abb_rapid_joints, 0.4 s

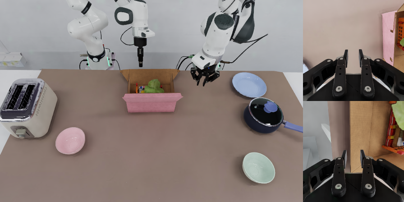R joints 39 -36 33 -166 -7 144 -18, 193 -87 81, 41 1 -91, 91 4 41, 32. L joints -11 -16 -15 -131 -6 115 -9, 422 226 177, -2 -1 -100, -17 -99 1, 27. Camera 1052 -32 900, -58 1 -81, 0 100 2
T_ROB_R: MoveAbsJ [38.8,-36.0,32.6,-165.8,-6.8,143.9,-17.6], vmax, fine, tool0;
T_ROB_R: g_MoveTo 31.5;
T_ROB_L: MoveAbsJ [-10.7,-16.1,-14.9,-131.4,-5.8,114.7,-9.4], vmax, fine, tool0;
T_ROB_L: g_MoveTo 26.5;

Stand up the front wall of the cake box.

T_ROB_R: g_MoveTo 31.7;
T_ROB_L: MoveAbsJ [-13.2,-17.5,-19.6,-133.4,-7.8,116.6,-19.4], vmax, fine, tool0;
T_ROB_L: g_MoveTo 26.3;
